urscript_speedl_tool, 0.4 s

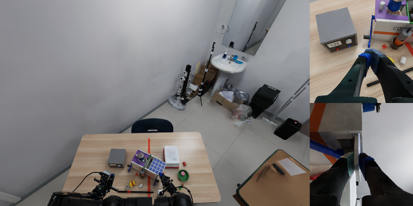R 59 1103 338, -62 1 78, 0 -100 1, 5. L -256 975 290, 31 53 79, 93 0 -37, 0. Camera 1222, 1 71 70, 100 -2 0

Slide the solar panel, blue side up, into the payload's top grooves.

speedl(in_tool([0.003, 0.000, 0.001, 0.01, 0.00, -0.01]), a=5) # right
rq_move(211) # right
speedl(in_tool([0.000, 0.000, 0.000, 0.00, 0.00, 0.00]), a=5) # left
rq_move(255) # left
